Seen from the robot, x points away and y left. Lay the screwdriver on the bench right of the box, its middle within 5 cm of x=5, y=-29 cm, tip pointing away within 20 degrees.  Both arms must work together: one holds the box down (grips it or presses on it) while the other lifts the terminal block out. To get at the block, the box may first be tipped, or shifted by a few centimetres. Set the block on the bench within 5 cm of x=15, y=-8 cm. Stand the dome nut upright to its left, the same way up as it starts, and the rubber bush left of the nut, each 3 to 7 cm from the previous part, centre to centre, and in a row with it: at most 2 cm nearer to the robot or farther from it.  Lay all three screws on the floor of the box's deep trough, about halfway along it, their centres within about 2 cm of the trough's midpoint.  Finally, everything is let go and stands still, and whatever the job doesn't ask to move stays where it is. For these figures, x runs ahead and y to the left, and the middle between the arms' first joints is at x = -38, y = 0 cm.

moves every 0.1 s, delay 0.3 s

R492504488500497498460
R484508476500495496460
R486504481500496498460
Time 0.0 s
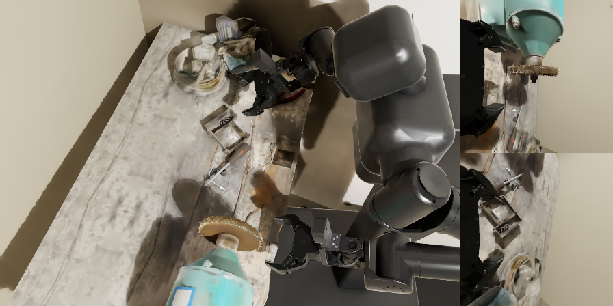C557 R504761466419559496494498600108e619754475 L518761354407526526526498597107e650718326

R485503479500495498460e473504508
R482508475501493496460e464504509
R479507473501492496472
R479506471501491495487
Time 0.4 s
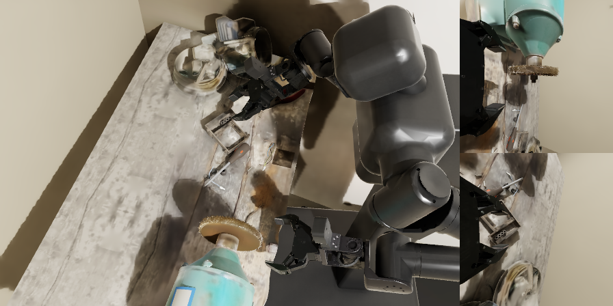C557 R500764459422562492489499599062e611757475 L518761354407526526526498597107e650718326

R479507469501490494500
R483504483502493496500
R485503483502492495500
R486506479502490493500
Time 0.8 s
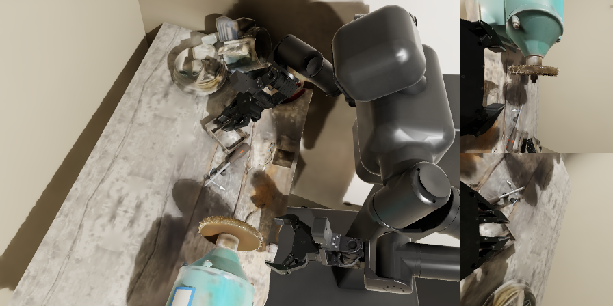C557 R493768448428568484478499597028e596757479 L518761354407526526526498597107e650718326

R484505481503489492500
R487504481504489492500
R490503485505489492500
R493502487505489492500e460473518
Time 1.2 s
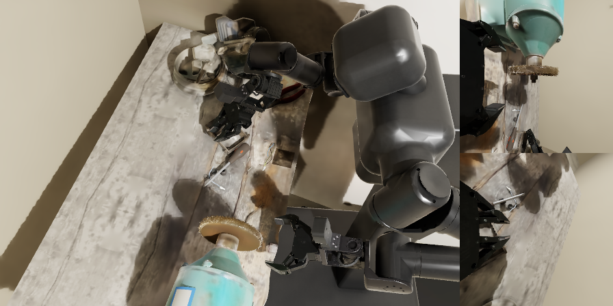C557 R488770440438575477465499594028e580753486 L518761354407526526526498597107e650718326

R496502491506489492500e462471517
R498501493506490492500
R501500494507490491500
R503500494507490491500e467468508
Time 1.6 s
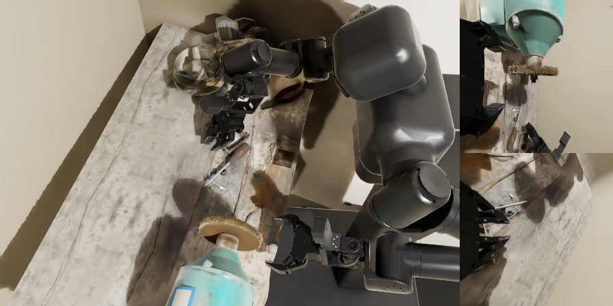C557 R485772433451583473451500587028e563744492 L518761354407526526526498597107e650718326

R505500497508491491500
R508501498509491491500
R511501497510492490500
R512501498510492490500e471460500
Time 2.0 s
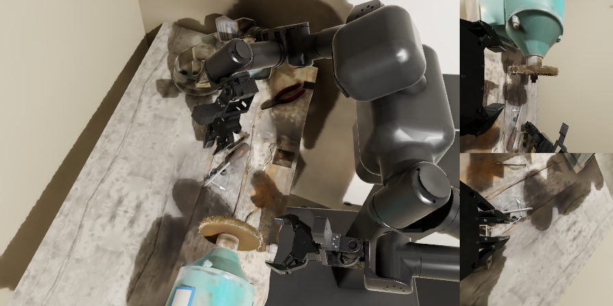C557 R487773430467591474439500579028e550733495 L518761354407526526526498597107e650718326

R513502498511493490500e472459498
R511501501511494492500
R509501500508495494500
R508501499506497496500
